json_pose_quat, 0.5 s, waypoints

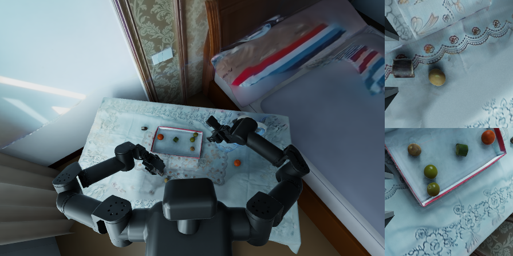R 467 -125 142, 31 40 -86, 78 -62 0, 40. L 288 197 70, -20 -28 -94, -82 57 0, 58. Camera 24 -17 1221, 42 0 -91, -1 -100 -1
{"right": {"position": [0.467, -0.125, 0.142], "rotation": [0.114, -0.869, -0.421, -0.234], "gripper": 0.040}, "left": {"position": [0.288, 0.197, 0.070], "rotation": [0.155, 0.456, -0.873, 0.079], "gripper": 0.058}}

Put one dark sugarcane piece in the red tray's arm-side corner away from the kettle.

{"right": {"rotation": [0.114, -0.869, -0.420, -0.234]}, "left": {"position": [0.281, 0.180, 0.020], "rotation": [0.158, 0.430, -0.885, 0.076], "gripper": 0.061}}
